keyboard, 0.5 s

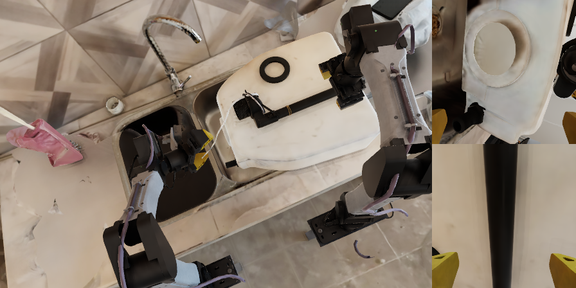R 189 706 405, -12 98 17, 33 20 -92, 71. L -177 797 298, 76 43 49, 35 -90 26, 94. Camera 914, -17 92 35, 98 18 0

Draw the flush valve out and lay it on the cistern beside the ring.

R> r25 s3 z23
